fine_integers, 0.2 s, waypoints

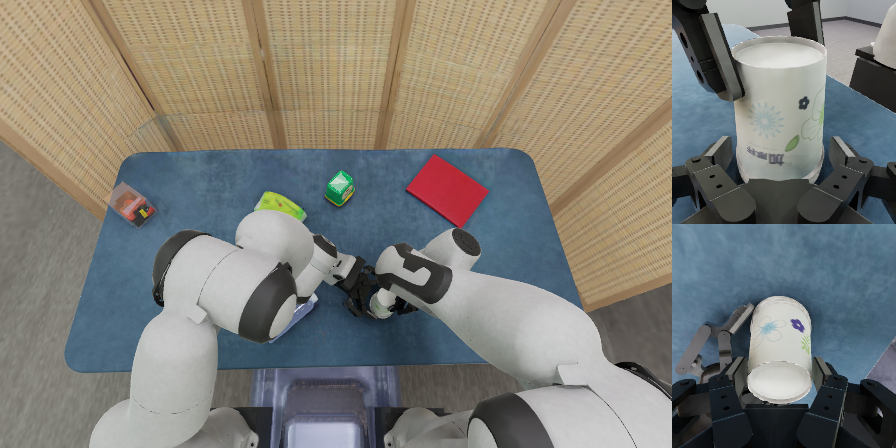R 339 -178 96, -8 33 -94, -97 -24 0, 57. L 339 -167 19, -45 -79 -42, -87 49 0, 85. Camera 78 -19 1041, 45 -1 -89, 0 -100 2
33921,-17788,9599,-22841,17804,4034,5694,33940,-16724,1888,10415,-17854,6607,8499

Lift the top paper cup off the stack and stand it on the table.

33921,-17788,9199,-22958,17791,4074,5715,33926,-16676,1945,10414,-17858,6613,8500
